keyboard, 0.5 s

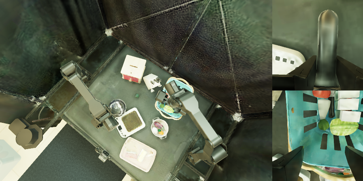R 194 795 134, -8 99 10, 87 12 -47, 51. L -187 883 61, -8 99 -8, -67 1 75, 18. Camera 971, 0 96 26, 100 0 0

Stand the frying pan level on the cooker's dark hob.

R> r1 L> d63 r10 s3 e45 j2 x16
